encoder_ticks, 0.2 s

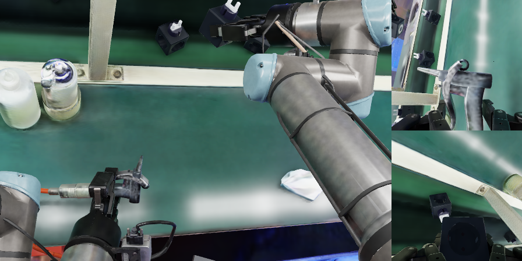R joints -72 -94 -121 -28 126 -19, 506 -119 212, 17 67 -72, -75 56 35, 59. L joints -167 -84 -149 -21 141 -179, 147 -7 136, 79 0 -61, -58 -32 -75, 55. Camera -5 0 862, 38 -16 -91, 23 -94 27
1227,977,675,1725,3480,1835,59,147,1092,357,1804,3647,17,55

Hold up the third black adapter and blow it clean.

1090,838,740,1831,3490,1736,19,147,1092,357,1804,3647,17,14
